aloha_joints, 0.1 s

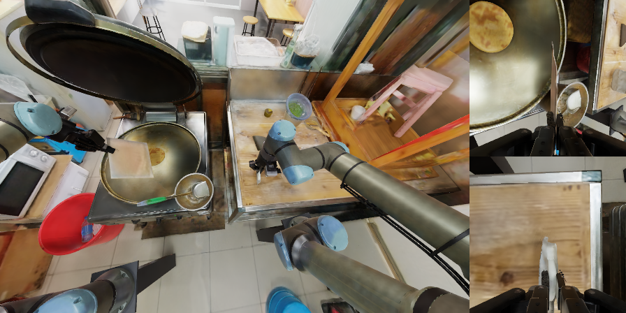R joints 94 -106 133 -118 -91 16, 319 -255 867, -1 0 -100, 19 98 0, 10. L joints 86 -83 101 -96 -129 190, 473 342 985, -21 -62 -76, -8 -76 64, 3. Camera 90 -1 1506, 45 -21 -87, -24 -96 11
[1.501, -1.450, 1.761, -1.676, -2.245, 3.312, 0.04, 1.649, -1.848, 2.327, -2.054, -1.581, 0.279, 0.11]

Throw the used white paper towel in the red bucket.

[1.633, -1.457, 1.735, -1.594, -2.153, 3.409, 0.00, 1.650, -1.873, 2.295, -1.998, -1.581, 0.280, 0.00]
